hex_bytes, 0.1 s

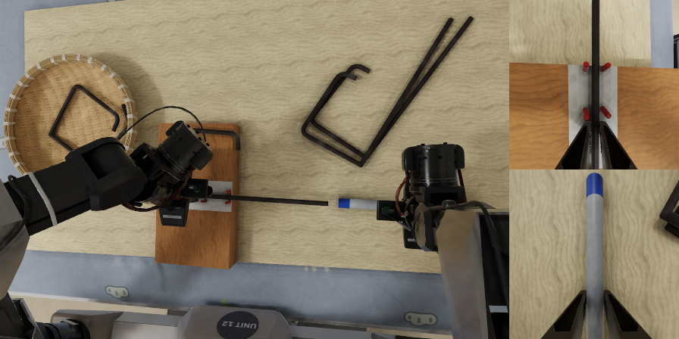R 118 705 -71, 0 100 -3, 3 3 100, 18. L -264 659 -53, 1 98 -18, -3 -18 -98, 8. Camera 736, -22 98 -1, 98 22 0

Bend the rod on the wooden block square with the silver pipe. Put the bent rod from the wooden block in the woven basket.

8068057757EB801803FFF800800800800800800FFF
